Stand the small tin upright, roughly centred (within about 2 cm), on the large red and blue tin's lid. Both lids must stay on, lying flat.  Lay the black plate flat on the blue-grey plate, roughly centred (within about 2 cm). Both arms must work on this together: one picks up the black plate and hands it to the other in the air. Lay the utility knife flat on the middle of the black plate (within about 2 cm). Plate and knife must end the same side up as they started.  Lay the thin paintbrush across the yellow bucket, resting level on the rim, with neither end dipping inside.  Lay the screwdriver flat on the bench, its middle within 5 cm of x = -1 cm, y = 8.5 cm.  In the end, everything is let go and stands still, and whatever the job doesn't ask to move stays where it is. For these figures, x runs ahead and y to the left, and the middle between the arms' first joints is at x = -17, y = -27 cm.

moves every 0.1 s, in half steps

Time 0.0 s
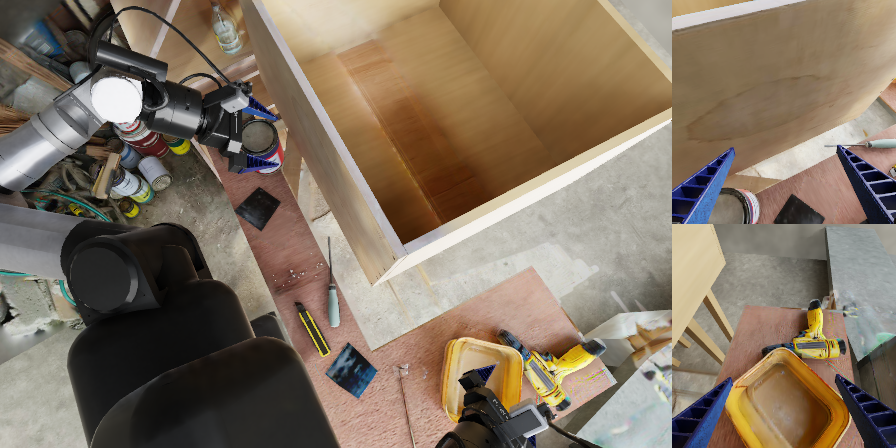C572 R587694224568557546557499418104e496691170 L472667343582557504506499400103e370627293

L492510514495494504500
L484522525490488510500
L466544552483476520500
L456558569476468525500
L446570585474458528500
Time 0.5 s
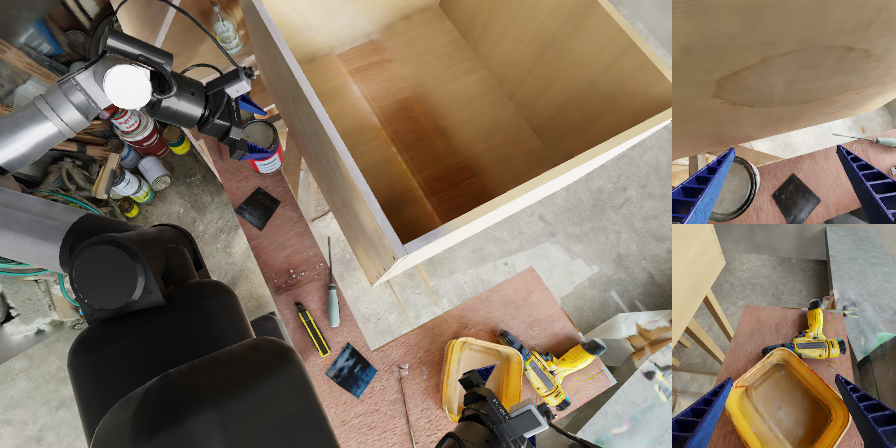C572 R587694224568557546557499418104e496691170 L465676354571569510526487404103e373619300

L441576591474452531500
L437578593476450529500
L437578593478450529500
L435578594482446527500
L436576592486444525500
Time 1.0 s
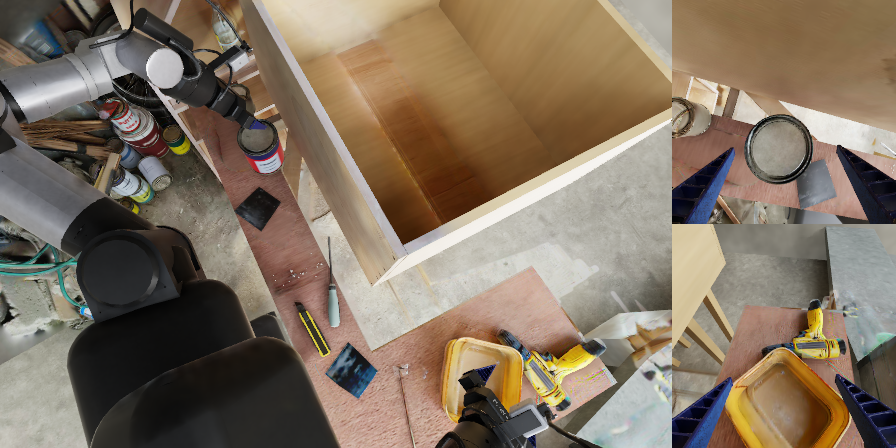C572 R587694224568557546557499418104e496691170 L450696378545587522570482431103e385607316

L436578592491444526500
L436576592495444524500
L435574589497444520500
L434572588500444520500
L448558573502454517500
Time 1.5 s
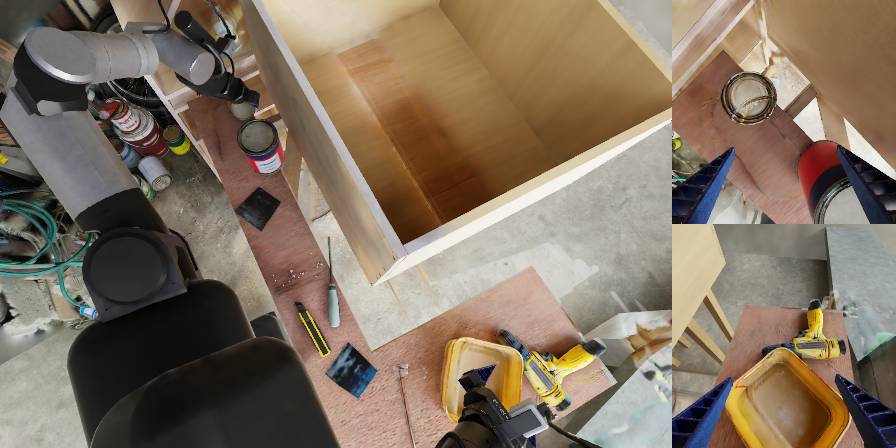C572 R587694224568557546557499418104e496691170 L436715400515593533596494474103e405606332

L456544559505464514500
L465532544506474509500
L472524534504482508500
L482512517502492504500
L492502507
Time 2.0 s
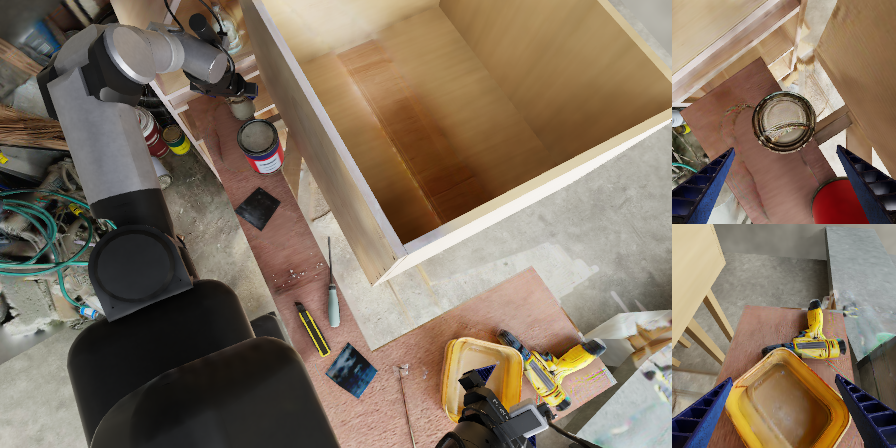C572 R587694224568557546557499418104e496691170 L430721408503593537600500491103e419609338

L496498502
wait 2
L498518509
L499538514
L498558523
L496568529
